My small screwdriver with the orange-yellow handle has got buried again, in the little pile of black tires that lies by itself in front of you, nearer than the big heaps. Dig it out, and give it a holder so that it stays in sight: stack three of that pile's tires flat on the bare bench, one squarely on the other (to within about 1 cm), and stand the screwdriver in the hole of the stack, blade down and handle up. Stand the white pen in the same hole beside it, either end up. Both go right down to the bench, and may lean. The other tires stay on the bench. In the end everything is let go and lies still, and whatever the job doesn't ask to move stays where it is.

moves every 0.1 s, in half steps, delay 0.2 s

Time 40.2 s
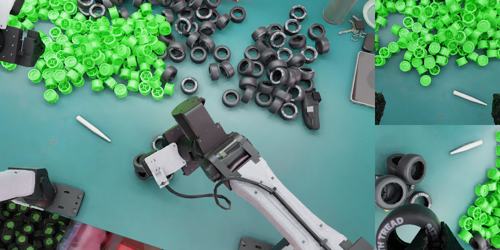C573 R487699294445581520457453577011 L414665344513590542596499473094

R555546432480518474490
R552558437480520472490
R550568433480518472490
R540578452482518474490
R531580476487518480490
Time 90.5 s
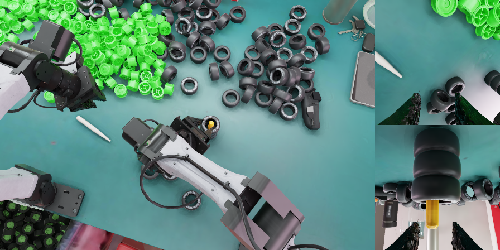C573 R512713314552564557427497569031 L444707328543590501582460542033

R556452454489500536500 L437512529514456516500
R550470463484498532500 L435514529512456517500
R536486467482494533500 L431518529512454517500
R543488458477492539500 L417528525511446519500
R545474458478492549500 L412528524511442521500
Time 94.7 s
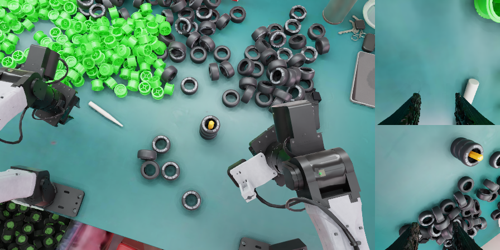C573 R538686293484592535443462573031 L423728329518598510549482586032

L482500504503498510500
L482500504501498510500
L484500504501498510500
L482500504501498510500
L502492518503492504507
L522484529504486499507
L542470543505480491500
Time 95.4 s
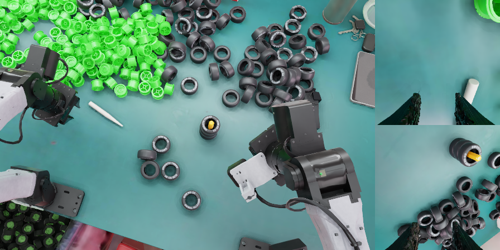C573 R538685294483592535442462572031 L423728329518598510548482586034

L550456558510474487500
L548452560512472484500
L537462548509478489500
L531478538503480492500
L529488534499480494500
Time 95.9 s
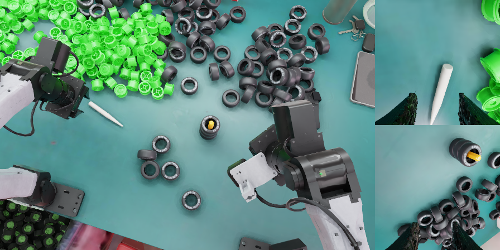C573 R538685294483592535442462572031 L431725333522597512540480589039

L529494533497482494500
L520490530499486496500
L512492527502490498500
L505494522502494500500
L503500520500496502500
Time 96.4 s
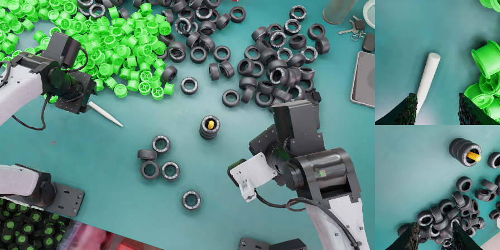C573 R538685294483592535442462572031 L436726336524596510531483593039

L502502518498496502500
L502504518498496502500
L503500520
L503494520
L503488520
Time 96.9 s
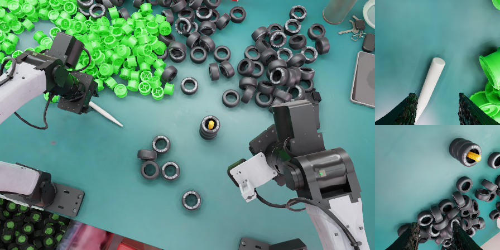C573 R538685294483592535442462572031 L436729335523597505530487595039

L501488520
L500488518
L500488518
L500488518
L500488518
L500488518
L500488518
L500488518
L500490516
L500494512
L497498506
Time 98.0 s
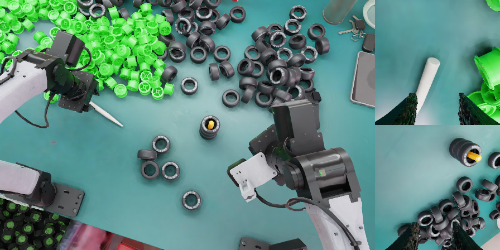C573 R538685294483592535442462572031 L436728337524597507530486595039

L497500504
L497498504
L496498503
L496498503
L496500503
L497500504
L497500504
L496500503
L496500503
L496498503
L496498503
L496498503
L504506501497502504500
L510512499495502505500
L505528495489500508500
L493540491483496508500
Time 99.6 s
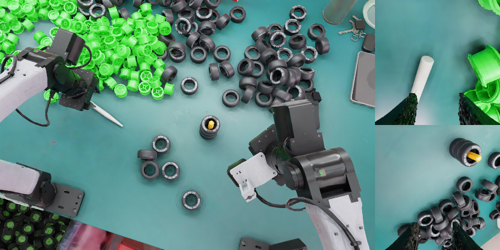C573 R538685294483592535442462572031 L437728338524597507530486595039

L485538492485494508500
L483532494487494508500
L484522498491496507500
L482520498493494507500
L482514500495494505500
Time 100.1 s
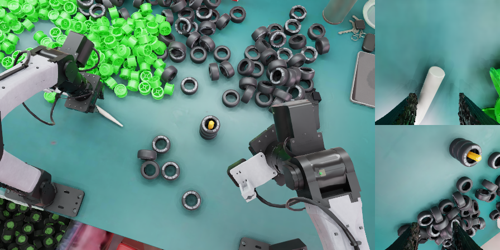C573 R538685294483592535442462572031 L438735336521598497530496595039

L484506502497496504500
L486504500
L488504500
L488504498499498504468
L488504498499498504468
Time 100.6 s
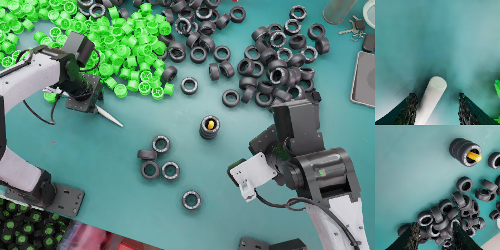C573 R538685294483592535442462572031 L437736336520598495529499596039

L488504498499498504484
L488504498
L488504498
L488504498
L491474493
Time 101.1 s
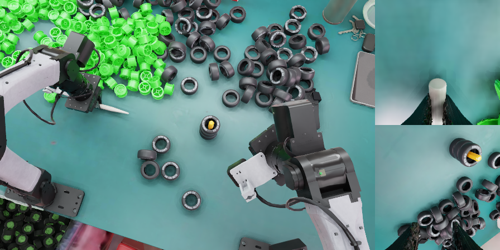C573 R538685294483592535442462572031 L437736336520598495529499596011

L493442491500500502490
L496414488508510497490
L500394484515520494490
L501384478521532489490
L504384473525540489490
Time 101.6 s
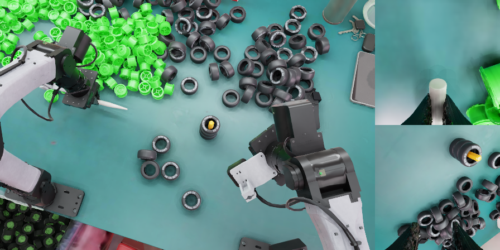C573 R538685294483592535442462572031 L437728338522598500529493595011

L504386471527546488490
L506388471526548486490
L508388473528550486490
L509388475528550486490
L511386474530552486490
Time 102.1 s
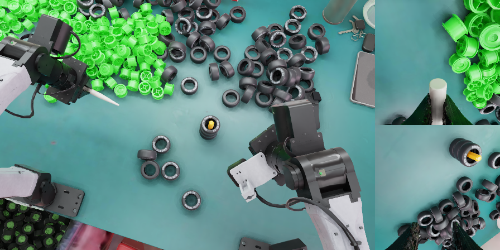C573 R538685294483592535442462572031 L437708337529595513547474585011

L513384474532552484490
L517388474532552484490
L520392471534552483490
L532402469534554483490
L542410470536554483490
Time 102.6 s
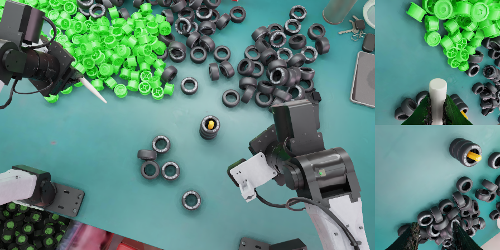C573 R538685294483592535442462572031 L438688336540589523563455563011

L555422471538554483490
L565428473542552480490
L583440469544554480490
L595448473547554478490
L604462478547552478490
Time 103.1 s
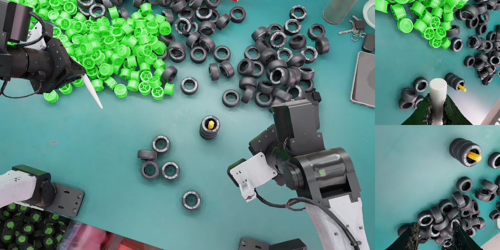C573 R538685294483592535442462572031 L446675332554580525573440532011

L607476482548548480490
L582480491540536483490
L582474495542534480490
L584470495543532478490
L574472494540528481490
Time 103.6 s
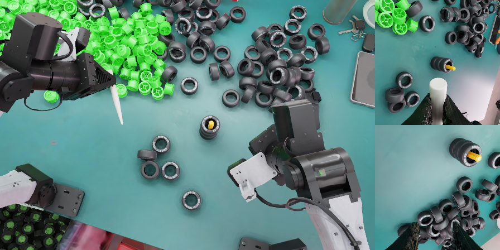C573 R538685294483592535442462572031 L462674327566572522573432503011

L564470495544526480490
L555466503552524479490
L556468499559528476490
L558464496563530475490
L559460500567528473490
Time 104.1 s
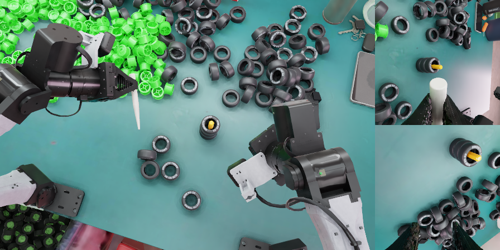C573 R538685294483592535442462572031 L473675324575563521567428480011

L559454500569528471490
L561454500569530471490
L560454498569530471490
L564458495569532471490
L568468493567534471490
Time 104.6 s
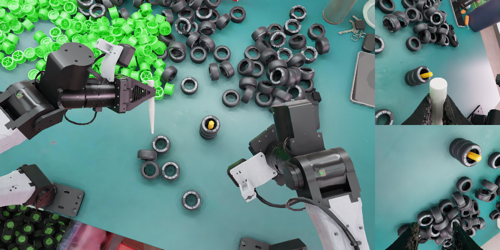C573 R538685294483592535442462572031 L483676322584550521554432450011

L566470493567532471490
L563466490567534471490
L556458484566536469490
L554450479568538467490
L549454475568538465490
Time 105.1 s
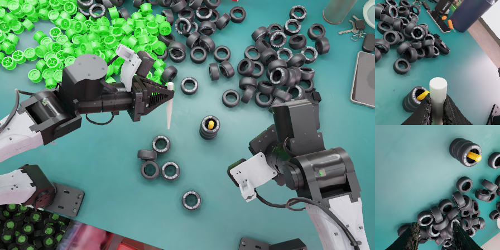C573 R538685294483592535442462572031 L493678322591535519536449422011

L549458471566540467490
L542458470566538467490
L538456471568538467490
L544456464566538465490
L551458461564536465490
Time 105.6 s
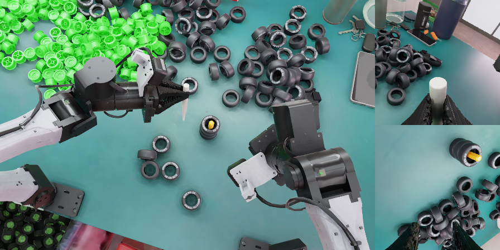C573 R538685294483592535442462572031 L501678322597522511518469407011

L545476460564536467490
L533488461564536467490
L518480469553528471490
L510486472545524476490
L505486475540520479490
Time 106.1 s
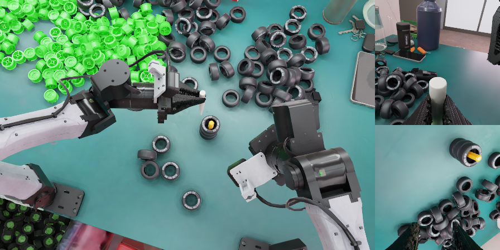C573 R538685294483592535442462572031 L509681320599510498498495400011

L505494479534518481490
L502494482526514484490
L500494484519510487490
L498492486515508488490
L500498488511508492490
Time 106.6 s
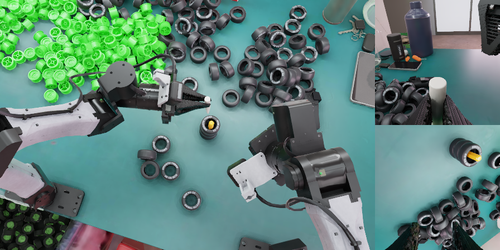C573 R538685294483592535442462572031 L512683319599506491490509401011

L501504490509506495490
L501504490507506495490
L501500490507506495490
L500496488507506493490
L498490488509506493490
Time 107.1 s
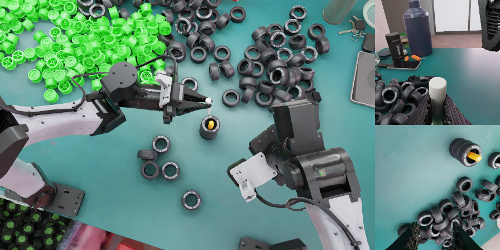C573 R538685294483592535442462572031 L513685319599506490489509401011

L498486488509506491490
L498486488509506491490
L498484488509506491490
L498484488509506491490
L496484486511506490490
L496482486511506490490
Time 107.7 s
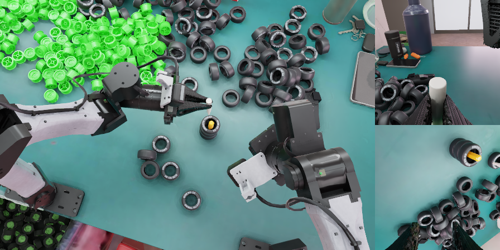C573 R538685294483592535442462572031 L513686319599507490489508401011

L496484486509506491490
L496484486511506490490
L496484486511506490490
L496484486511506490490
L496484486511506490490
L496484486509506491490
L496486488509504493490
L497492490505504495490
L497494492505502495490
L497496492
L497496492
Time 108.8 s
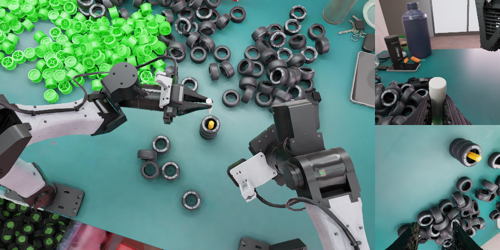C573 R538685294483592535442462572031 L513685319599505488488511401011

L497498492
L497500492
L497500492
L497500492
L499500492
L499500494
L503512496500502502490
L510526499501500504490
L510536499499500506490
L510536501499500506490
